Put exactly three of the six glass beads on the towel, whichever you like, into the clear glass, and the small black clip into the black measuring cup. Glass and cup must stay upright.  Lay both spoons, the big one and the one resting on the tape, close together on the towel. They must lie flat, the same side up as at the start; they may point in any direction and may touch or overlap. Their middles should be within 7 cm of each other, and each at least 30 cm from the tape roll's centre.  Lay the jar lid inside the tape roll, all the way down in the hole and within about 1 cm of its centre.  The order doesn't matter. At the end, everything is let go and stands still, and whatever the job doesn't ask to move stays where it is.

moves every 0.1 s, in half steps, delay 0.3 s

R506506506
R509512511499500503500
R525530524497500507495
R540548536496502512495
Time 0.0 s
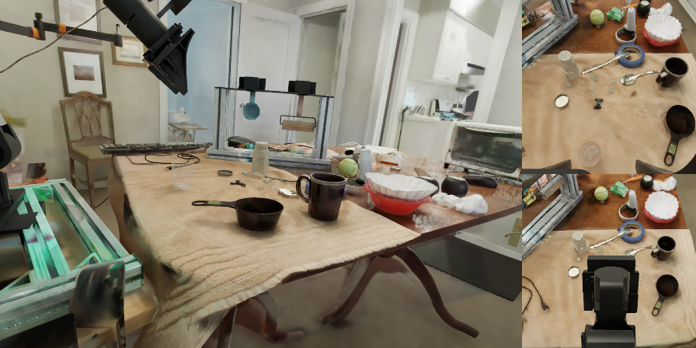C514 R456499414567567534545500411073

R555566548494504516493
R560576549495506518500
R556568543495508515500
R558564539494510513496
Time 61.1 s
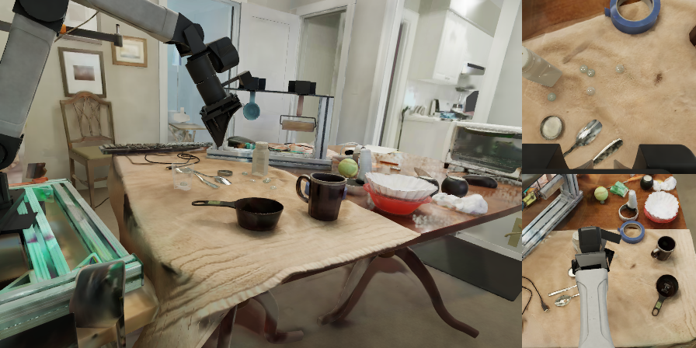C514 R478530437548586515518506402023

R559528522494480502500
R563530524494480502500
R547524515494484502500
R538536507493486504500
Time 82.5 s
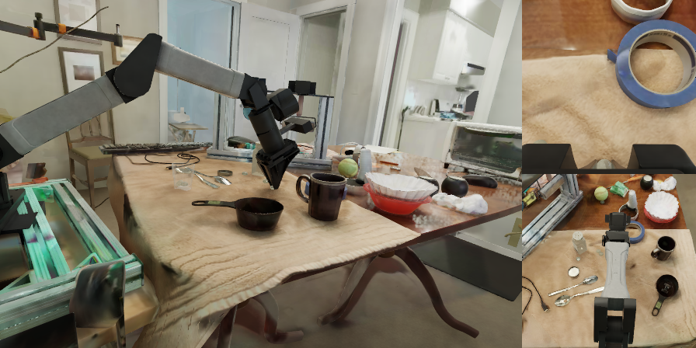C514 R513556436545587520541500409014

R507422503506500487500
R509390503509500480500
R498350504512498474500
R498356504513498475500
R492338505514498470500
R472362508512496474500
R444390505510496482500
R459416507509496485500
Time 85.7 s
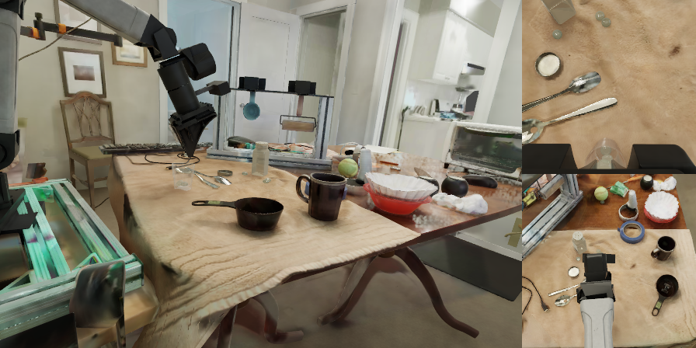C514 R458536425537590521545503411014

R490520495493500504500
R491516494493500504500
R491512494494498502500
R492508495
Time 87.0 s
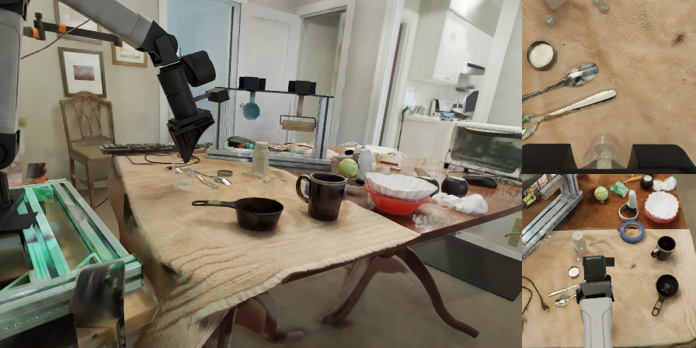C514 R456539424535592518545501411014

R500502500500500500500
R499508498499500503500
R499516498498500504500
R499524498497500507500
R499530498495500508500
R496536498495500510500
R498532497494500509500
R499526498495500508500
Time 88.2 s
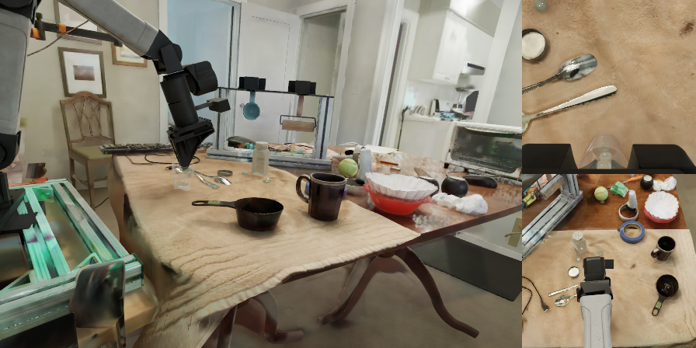C514 R455544423530594515545500411014

R500508500499500503514
R500508500499500503510
R504488502502500496506
R505466504506500491500
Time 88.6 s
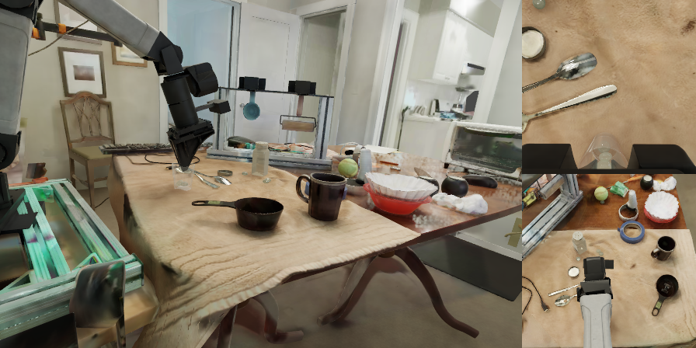C514 R455545423530594515545500411017

R508436505513500482500
R509408506517500475500
R517390530525498465500
R525390553526496459500
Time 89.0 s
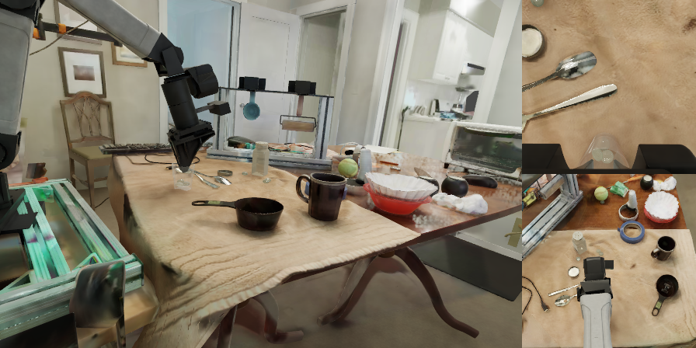C514 R455545423530594514545500411022

R535422577526494459500
R550444594528496458500
R555452581527500461500
R561464580529502460500
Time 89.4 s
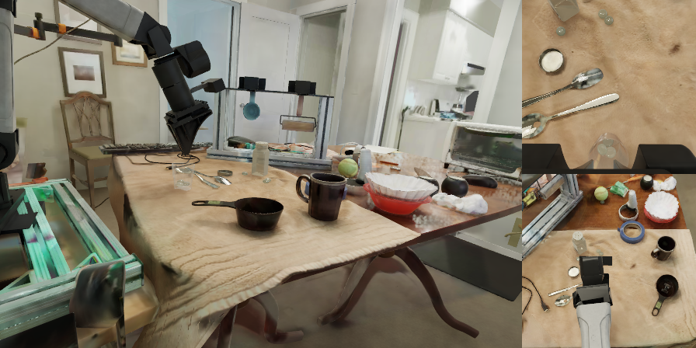C514 R456533428541588523548501412022

R561478584531502459500
R559492588531502459539
R557500592531500459539
R560498590532502458525
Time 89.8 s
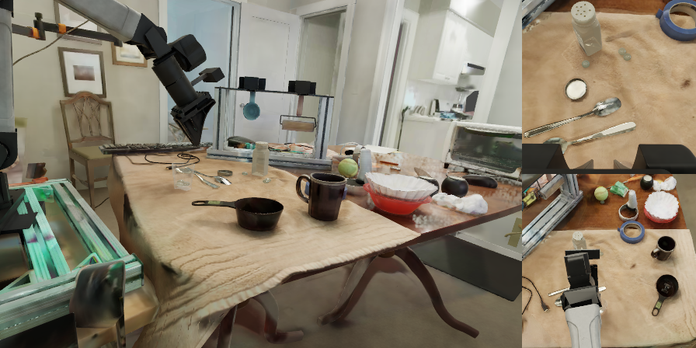C514 R461530439553578533551501414022

R562494589534502457500
R562488589534502457500
R559486588534502457500
R555494581532500461500
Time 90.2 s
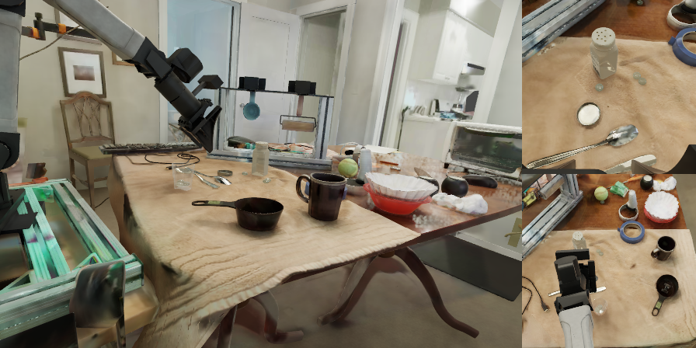C514 R466536450563567540554501416062

R547500570528500466500
R539498553522500472500
R531496537518502479500
R524494527514502484500
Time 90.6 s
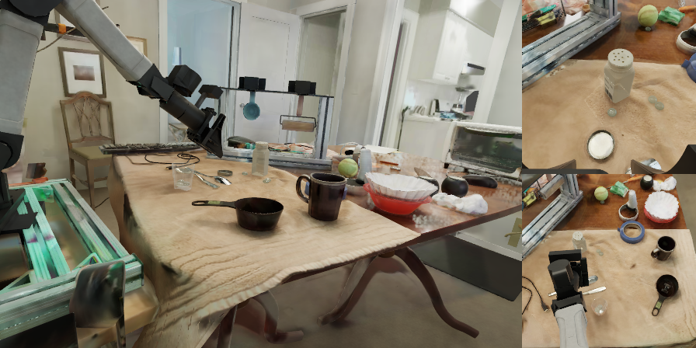C514 R472542461570553547555501416062

R521496518510502486500
R516500514506502491500
R512502511505502492500
R511500510505500492500
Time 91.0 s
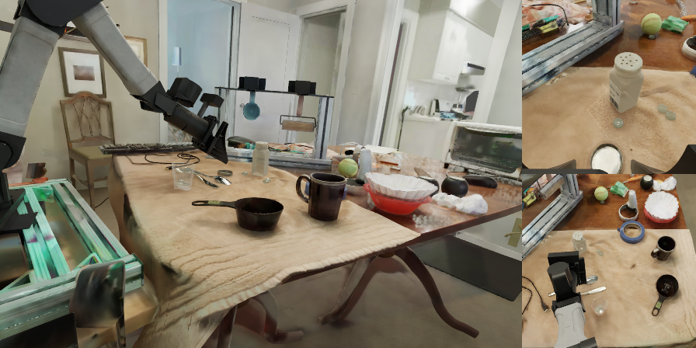C514 R474546464573548549555502416062

R511498510506500494500
R512498507506502494500
R512500504504502495500
R512496504504502495500
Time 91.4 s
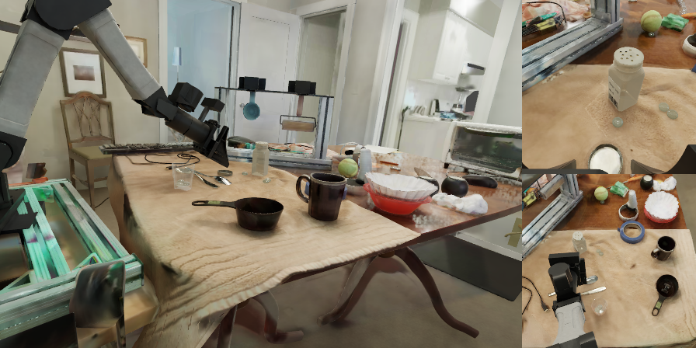C514 R475548464573548548554501416062

R510492505504502495500
R510488505506502494500
R510486505506502494500
R512488504506502494500
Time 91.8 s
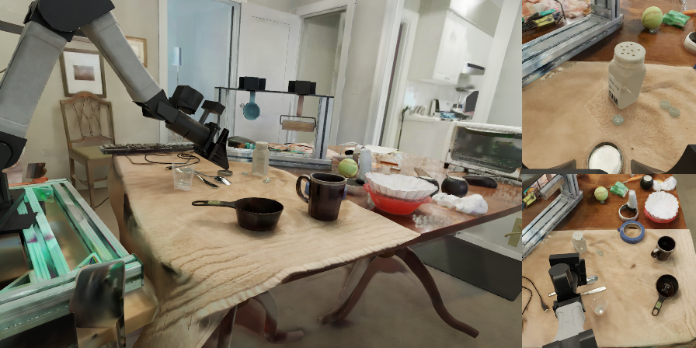C514 R475550464573549547554501416062

R510486505506502494500
R510488505506502494500
R508492505
R506496501
hold
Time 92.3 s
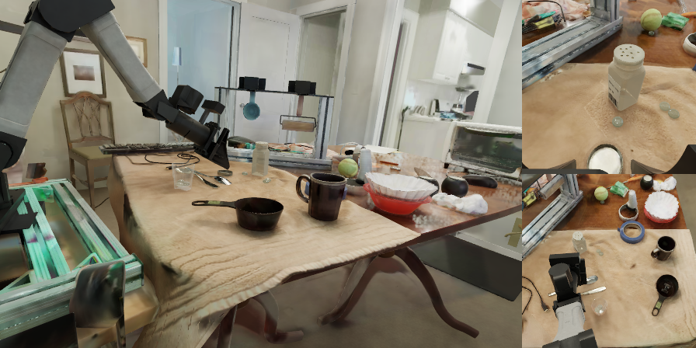C514 R476549464574547548554501416062

hold
hold
hold
hold
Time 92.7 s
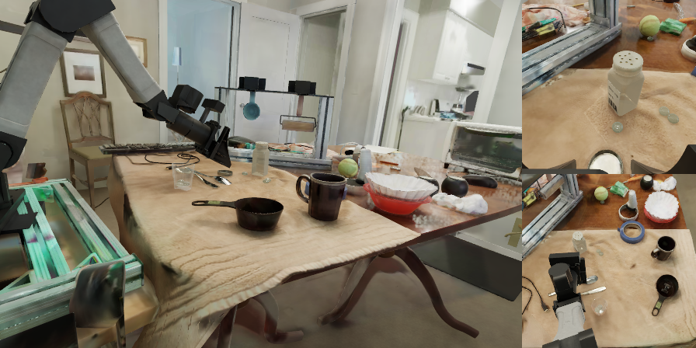C514 R476548465575545548553501416062

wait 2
R503510501497498502500
R507516503
R508520505496498505500
R508516509
R511504510498498501500
R512496511
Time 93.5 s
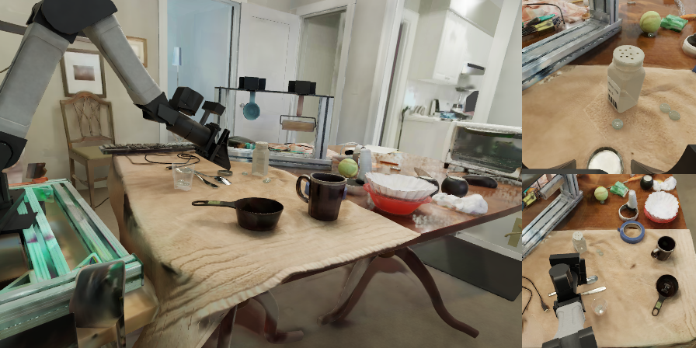C514 R476552464574548547553500415062

R513494513500498500500
R515490512
R513492513
R510496508
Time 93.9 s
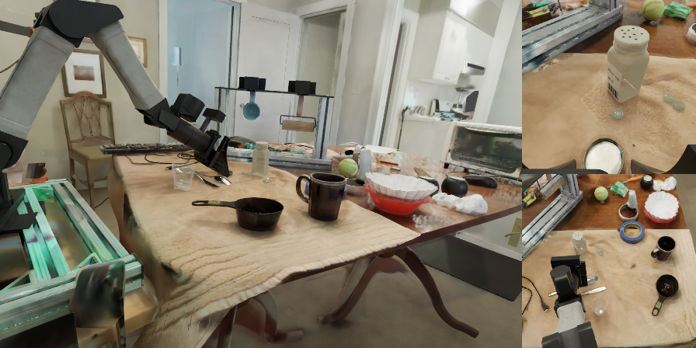C514 R476555464573550546553500415062

R510496508
R510496508
R510496508
R510496508
R510496508
R506496506
R504496502
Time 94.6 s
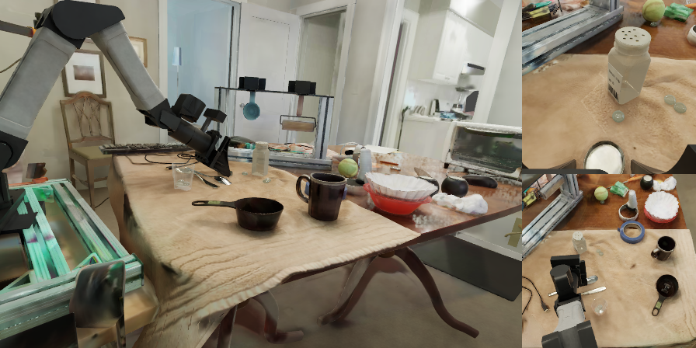C514 R476556465573550546554499416062

R503496501
R503496501
hold
hold
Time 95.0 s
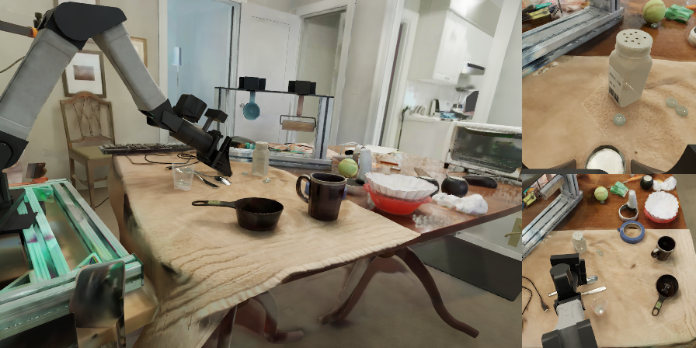C514 R477555465574549546554499416062

R494502499
hold
hold
hold
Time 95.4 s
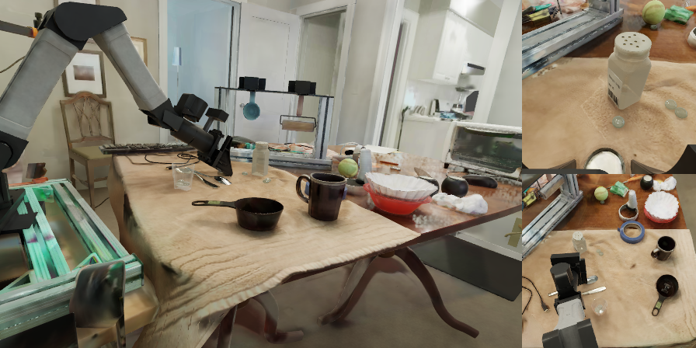C514 R477555466573550546554500416062

R500498500498500501474
R500498500498500501474
R500498500500500500487
R498498501500500500494
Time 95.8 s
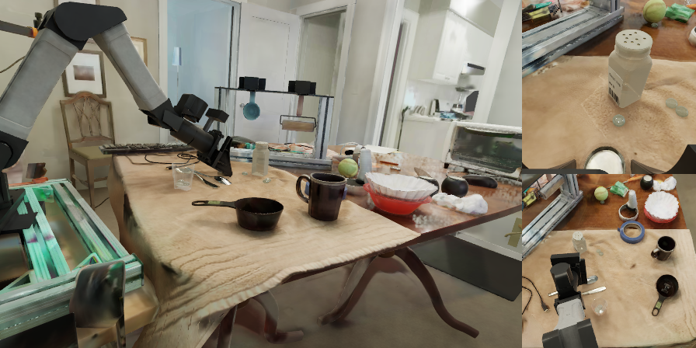C514 R477556465573550546554499416048

R498498501500500500494
R498498501500500500494
R500496500500500500504
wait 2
R502474503505500497500
R506452506507500493500
R515420502514502489500
R525388498518502484500
R555372482519506481500
R581374463517508482500
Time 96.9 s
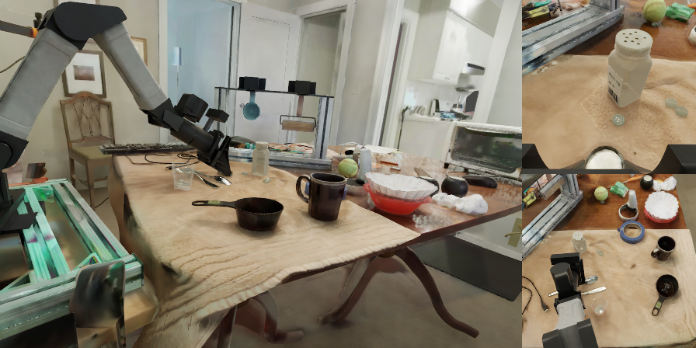C514 R477555465573551546554499416042

R589402450511510488500
R583432444505508492500
R569452449501506497500
R543466470
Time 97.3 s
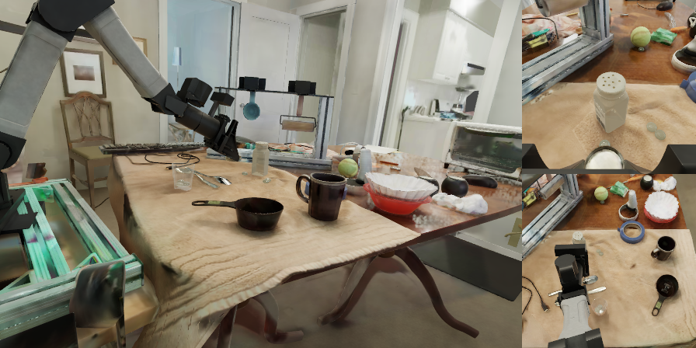C514 R488540460578542546550502413042

R545472474499500498500
R553480468497502499500
R568482461497504499500
R558496465
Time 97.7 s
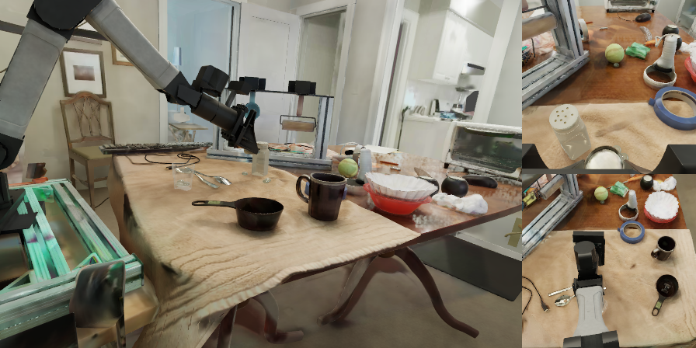C514 R498534453581541543546502411042

R557514466495504503500
R559526469494504506500
R570524469494504506500
R554520473495504503500
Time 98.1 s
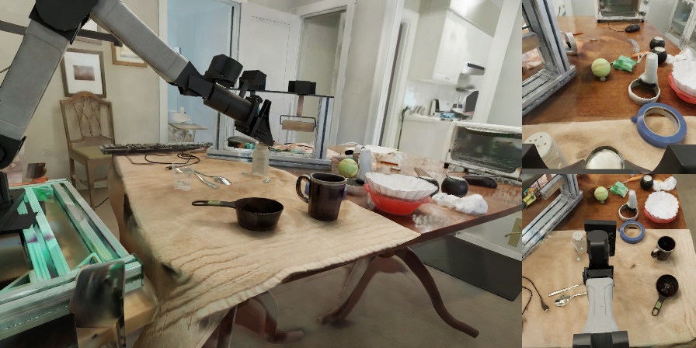C514 R508528447583539540543502410042

R557518471497504502500
R564522473497504502500
R573522477497504502500
R579528468497506502500
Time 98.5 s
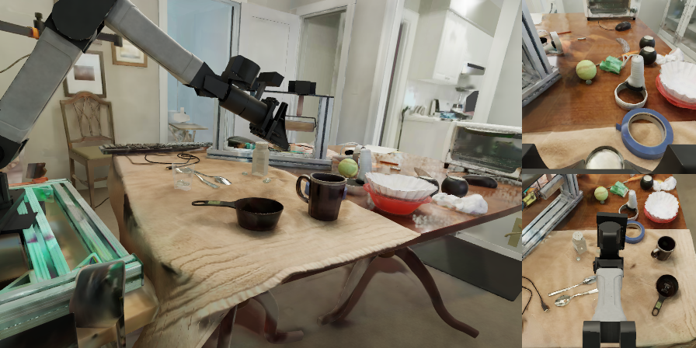C514 R518528442584540537539501408042

R579530464496506505500
R564530471496506505500
R564532473496506505500
R563536476496506505500
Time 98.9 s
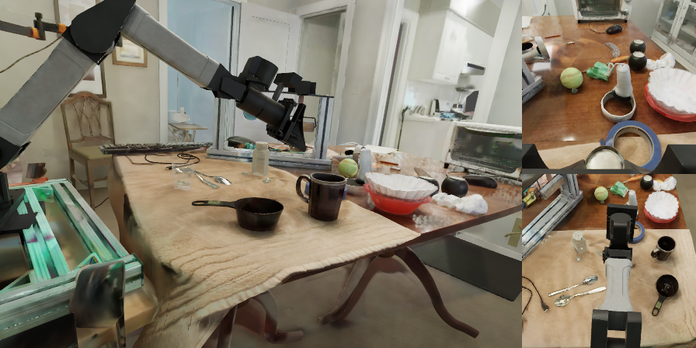C514 R531528438586539534536501407042

R549534483496502505500
R541548479495502508500
R535556477494504509500
R534552483495502508500
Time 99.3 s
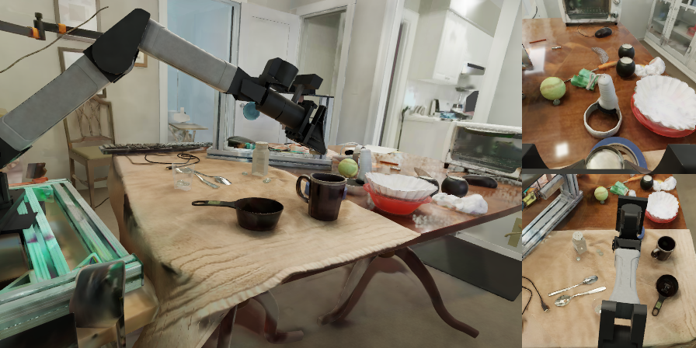C514 R542529435587539531533501406042

R521560489495502510500
R512562492495500510500
R508558497495500508500
R508554497495500508500
